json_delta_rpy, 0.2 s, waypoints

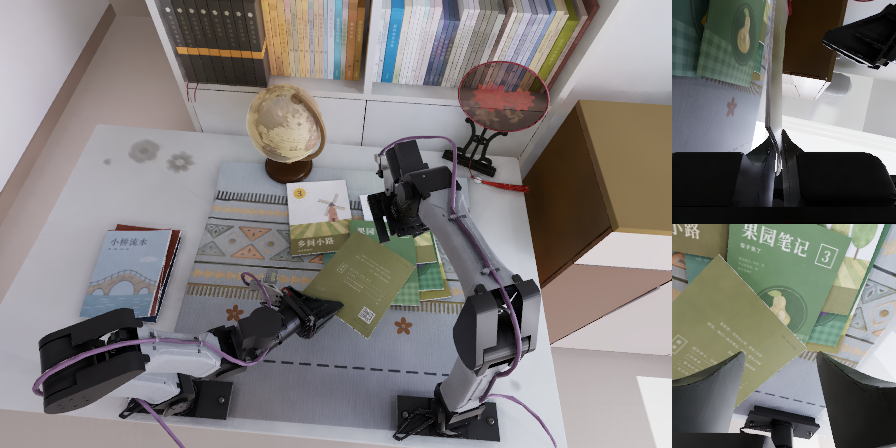R 345 -156 169, 30 10 -95, 34 -94 1, 70. L 187 -30 131, 71 -66 -24, 19 -15 97, 4. Camera -100 -35 966, 50 2 -87, 7 -100 2

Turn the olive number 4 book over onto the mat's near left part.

{"right": {"position": {"x": -0.2, "y": 1.4, "z": 6.3}, "rotation": {"roll": 0.9, "pitch": -0.9, "yaw": 0.4}, "grip": 0.81}, "left": {"position": {"x": 0.2, "y": -2.5, "z": 8.2}, "rotation": {"roll": -1.2, "pitch": -0.4, "yaw": 0.0}, "grip": 0.00}}
